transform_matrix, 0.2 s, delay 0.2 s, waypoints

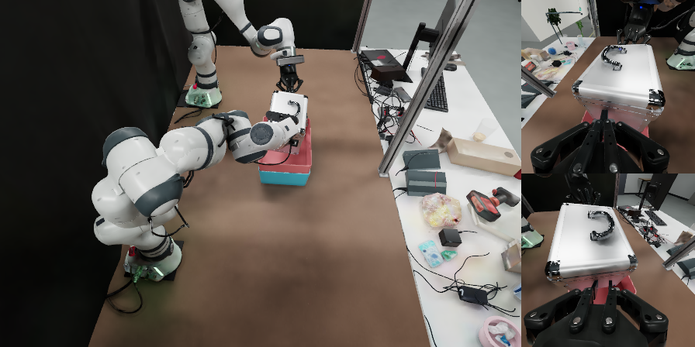R 468 -99 295, 25 65 -72, 95 -29 6, 25. L 486 159 314, 18 -71 -68, -98 -21 -3, 1. Camera 431 -981 1180, -5 62 -78, 100 8 0
right matrix: 0.170 0.954 0.248 0.468 0.702 -0.294 0.648 -0.099 0.691 0.064 -0.720 0.295; gripper: 0.025
left matrix: 0.121 -0.977 0.177 0.486 -0.672 -0.212 -0.710 0.159 0.731 -0.033 -0.682 0.314; gripper: 0.001

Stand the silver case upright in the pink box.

right matrix: 0.102 0.970 0.220 0.496 0.706 -0.226 0.671 -0.062 0.701 0.087 -0.708 0.296; gripper: 0.026
left matrix: 0.118 -0.970 0.214 0.491 -0.581 -0.242 -0.777 0.123 0.805 -0.033 -0.592 0.279; gripper: 0.004
